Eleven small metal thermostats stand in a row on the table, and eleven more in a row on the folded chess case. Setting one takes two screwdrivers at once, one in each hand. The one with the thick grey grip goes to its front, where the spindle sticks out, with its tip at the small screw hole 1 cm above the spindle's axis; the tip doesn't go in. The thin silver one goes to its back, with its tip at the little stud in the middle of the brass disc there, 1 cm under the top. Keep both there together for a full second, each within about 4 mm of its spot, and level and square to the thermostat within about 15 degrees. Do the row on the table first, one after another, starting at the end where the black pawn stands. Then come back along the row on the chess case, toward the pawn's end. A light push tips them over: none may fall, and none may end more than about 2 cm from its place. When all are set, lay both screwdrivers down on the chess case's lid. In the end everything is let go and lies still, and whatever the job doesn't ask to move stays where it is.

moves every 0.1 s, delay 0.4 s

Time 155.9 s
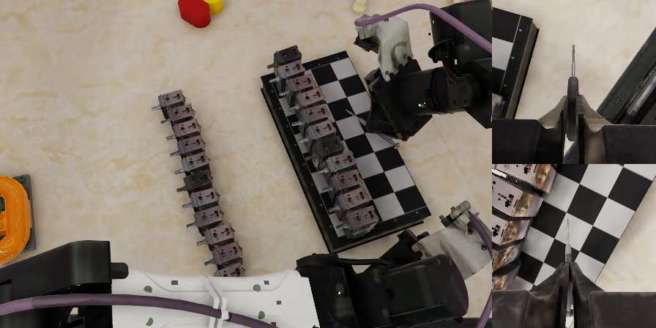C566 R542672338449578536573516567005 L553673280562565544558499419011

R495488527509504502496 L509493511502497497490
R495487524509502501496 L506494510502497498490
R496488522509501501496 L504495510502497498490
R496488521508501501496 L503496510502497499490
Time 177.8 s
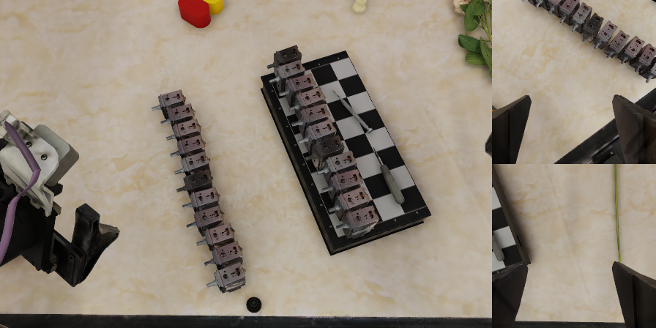C566 R586647317499577564600499503089 L449641294548558565580500440090

R492492501502496503500
R493491501502497503500
R495491502503498502500
R497491503503499501500
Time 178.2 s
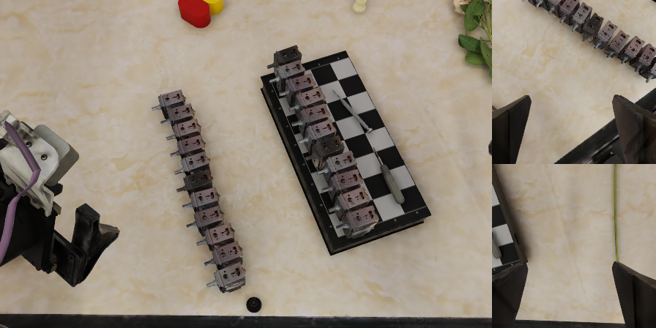C566 R586647316498577564600499505089 L449641294548558565580500440090

R499491504503499500500
R500493504
R501495503
R501499501
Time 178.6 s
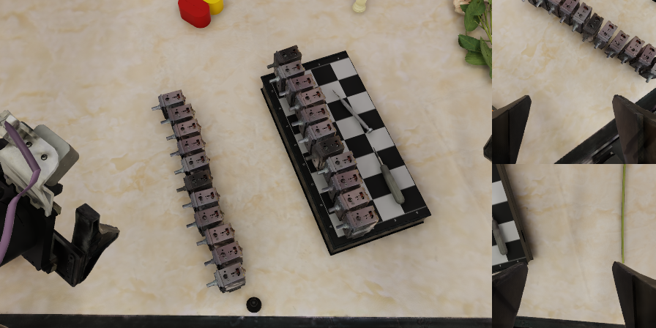C566 R584647316493577563600502508089 L449641294548558565580500440090

hold
hold
hold
hold
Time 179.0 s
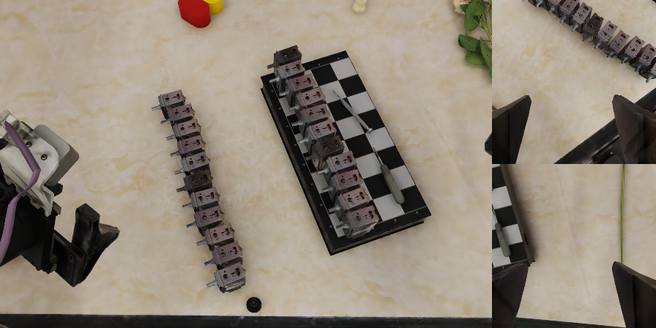C566 R584644317493576565600502509089 L449641294548558565580500440090

hold
hold
hold
hold
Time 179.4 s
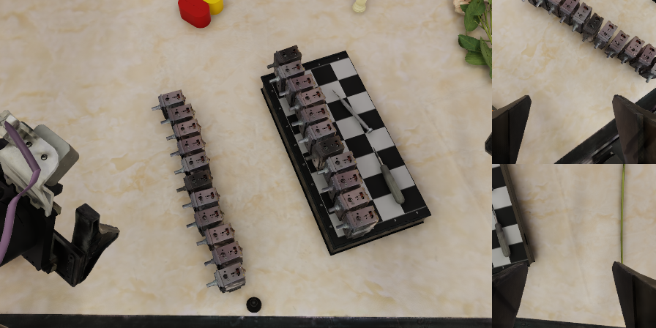C566 R584644317493576565600502509089 L449641294548558565580500440090

hold
hold
hold
hold
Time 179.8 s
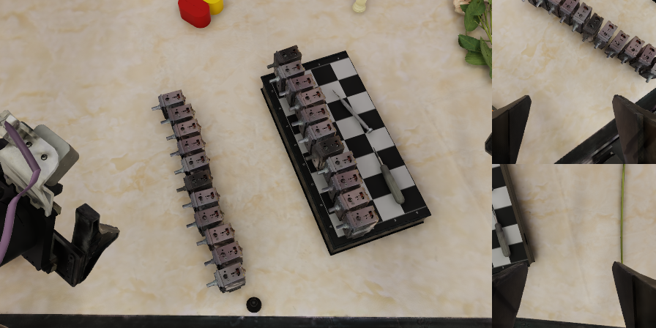C566 R584644317493576565600501509089 L449641294548558565580500440090

hold
hold
hold
hold
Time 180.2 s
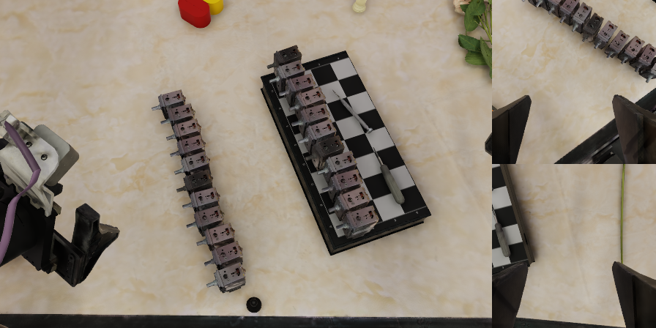C566 R584644317493576565600501509089 L449641294548558565580500440090

done
